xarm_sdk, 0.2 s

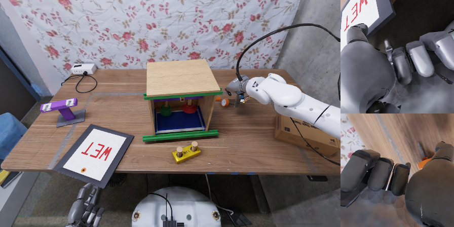R 630 -290 64, 19 -47 -86, -98 -16 -13, 64, tips -67 -128 230, -64 -205 232, -20 -142 134, -1 -145 130, 17 -145 120. L 233 320 0, 96 -29 -1, -2 0 -100, 41, tips -79 142 216, -80 196 217, -35 150 115, -16 152 116, 7 157 113. Camera 42 28 609, 68 1 -74, 0 -100 -1
right.set_servo_cartesian([630.1, -290.4, 63.7, -171.7, -29.5, -84.7])
right.set_gripper_position(575)
right.move_thumb(-66.7, -127.5, 229.9)
right.move_index(-64.3, -204.8, 231.8)
right.move_middle(-20.5, -141.5, 133.6)
right.move_ring(-0.9, -145.1, 130.2)
right.move_little(17.3, -145.5, 119.5)
left.set_servo_cartesian([232.6, 320.2, 0.2, -90.9, -0.4, -107.1])
left.set_gripper_position(369)
left.move_thumb(-78.8, 142.5, 216.4)
left.move_index(-79.9, 196.3, 217.2)
left.move_middle(-35.3, 149.6, 115.1)
left.move_ring(-15.6, 151.5, 115.7)
left.move_little(7.4, 157.1, 113.1)

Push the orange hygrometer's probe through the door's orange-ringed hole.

right.set_servo_cartesian([637.0, -268.4, 65.6, -175.2, -29.7, -82.1])
right.set_gripper_position(596)
right.move_thumb(-66.4, -128.2, 229.9)
right.move_index(-64.2, -204.6, 231.8)
left.set_servo_cartesian([255.8, 315.5, 3.3, -90.4, -0.2, -107.7])
left.set_gripper_position(266)
left.move_thumb(-76.2, 147.4, 215.5)
left.move_index(-77.3, 189.8, 216.6)
